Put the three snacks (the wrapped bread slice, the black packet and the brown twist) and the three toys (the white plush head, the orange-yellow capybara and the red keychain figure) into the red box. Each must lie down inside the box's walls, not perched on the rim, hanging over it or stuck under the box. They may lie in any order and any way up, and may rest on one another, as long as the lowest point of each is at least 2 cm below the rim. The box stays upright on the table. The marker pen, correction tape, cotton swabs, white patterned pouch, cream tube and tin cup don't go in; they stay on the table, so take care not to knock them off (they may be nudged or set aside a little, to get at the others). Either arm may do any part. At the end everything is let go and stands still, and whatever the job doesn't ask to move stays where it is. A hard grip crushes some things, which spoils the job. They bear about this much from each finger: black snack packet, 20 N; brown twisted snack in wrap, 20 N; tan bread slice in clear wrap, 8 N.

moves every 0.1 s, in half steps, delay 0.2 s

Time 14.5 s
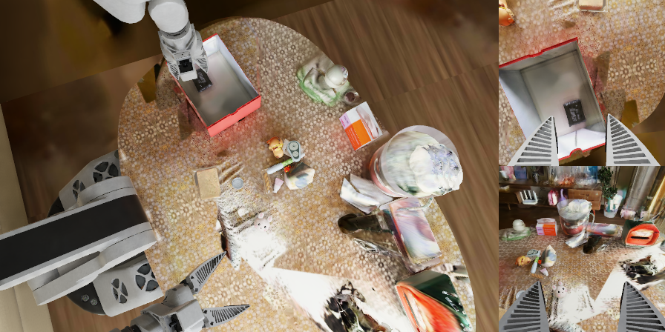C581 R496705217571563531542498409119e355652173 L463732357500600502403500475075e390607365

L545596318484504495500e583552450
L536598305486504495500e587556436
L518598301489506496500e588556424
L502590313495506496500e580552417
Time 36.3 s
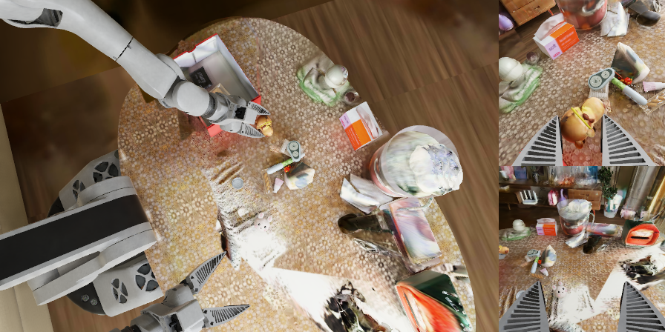C581 R496705217571563531542498409119e355652173 L516752327563578503477522405060e409623351

L456442578502484496500
L455444579502484496500
L473466550502490496500
L490490517
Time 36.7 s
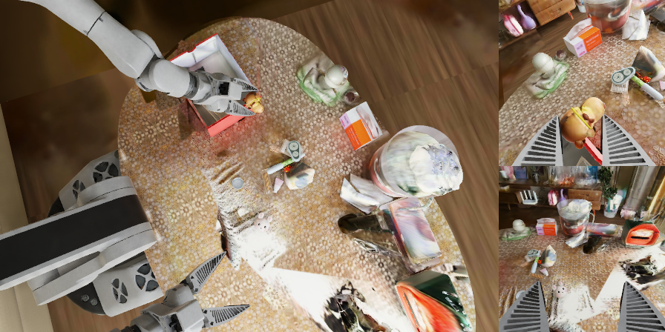C581 R496705217571563531542498409119e355652173 L508742340565575510487524404060e399616360

hold
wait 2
L493514508498498504500e504500499
L470554530497492512500e515504494
L442596559497486522500e528510487
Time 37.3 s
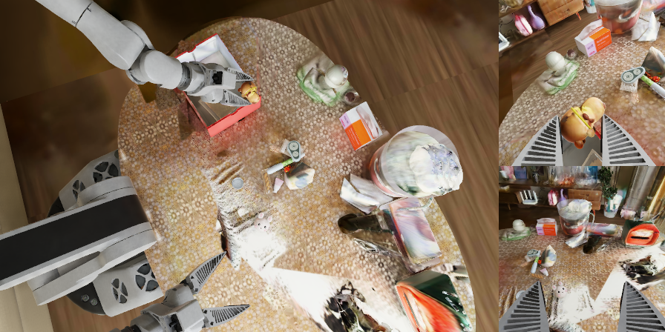C581 R496705217571563531542498409119e355652173 L504738347565575514492525404060e394614362

L427614585499482528500e537514479
L420610606500478530500e544514475
L422592616502476526500e545512473
L437562615506478521500e541510474
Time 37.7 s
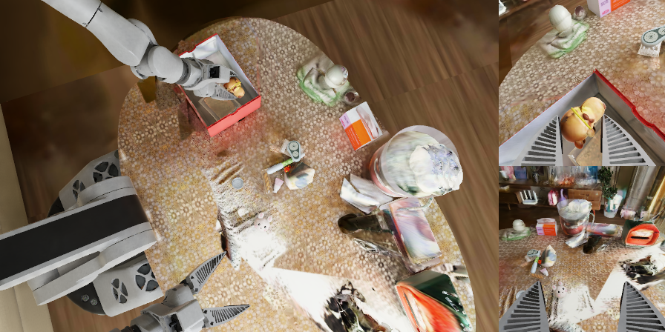C581 R496705217571563531542498409119e355652173 L493755358552583518497523403060e398616360

L462532596505484514500e532508479
L483514560503490508500e522504486
L494506525e510502493
hold
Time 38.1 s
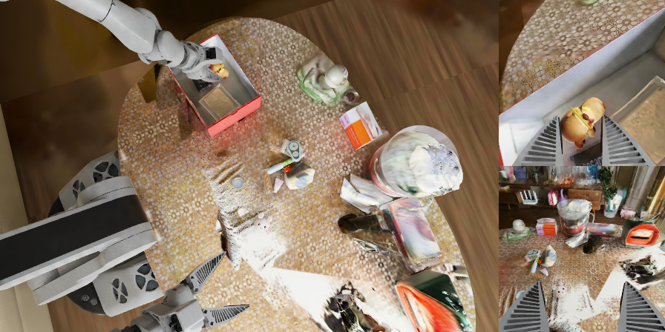C581 R496705217571563531542498409119e355652173 L478770382534590527509526404060e406618355

L498502497
L499500496
L499500496
hold
hold
